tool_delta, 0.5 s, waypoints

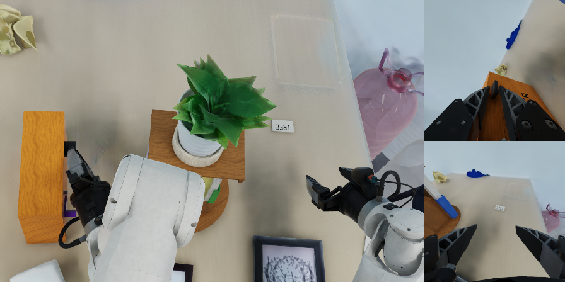R 448 1030 486, -31 59 75, 93 3 35, 80. L -83 1010 482, -41 13 90, 38 93 4, 19. Camera 1170, 17 87 47, 98 -19 0

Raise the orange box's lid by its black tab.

L498498505500499500499
